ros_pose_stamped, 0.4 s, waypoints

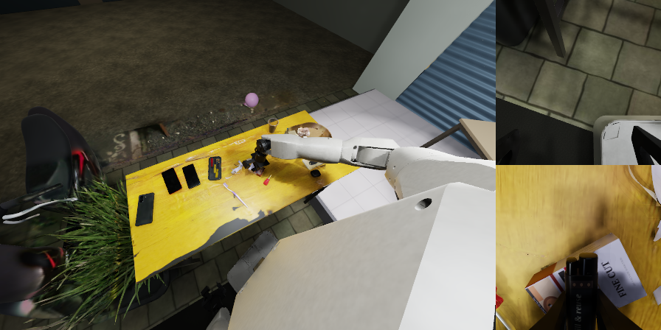R 448 -353 45, 4 13 -99, 96 -28 0, 23. L 190 305 -374, 58 1 -82, 0 -100 -1, 89. Base. Head -45 60. Camera 186 0 825, 35 -36 -86, -71 -70 1
right_pose: {position: {x: 0.4483, y: -0.3526, z: 0.0445}, orientation: {x: -0.799, y: -0.597, z: -0.055, w: 0.044}}
right_gripper: {position: 0.0232}
left_pose: {position: {x: 0.1897, y: 0.3053, z: -0.3745}, orientation: {x: -0.953, y: -0.001, z: -0.303, w: 0.004}}
left_gripper: {position: 0.0893}
base: {forward: 0.0000, left: 0.0000, turn_left: 0.000}
head: {pan: -0.788, tilt: 1.043}

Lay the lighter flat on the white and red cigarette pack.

right_pose: {position: {x: 0.4499, y: -0.3509, z: 0.0378}, orientation: {x: -0.800, y: -0.596, z: -0.056, w: 0.043}}
right_gripper: {position: 0.0127}
left_pose: {position: {x: 0.1890, y: 0.3053, z: -0.3748}, orientation: {x: -0.953, y: -0.001, z: -0.302, w: 0.006}}
base: {forward: 0.0000, left: 0.0000, turn_left: 0.001}
head: {pan: -0.772, tilt: 1.040}
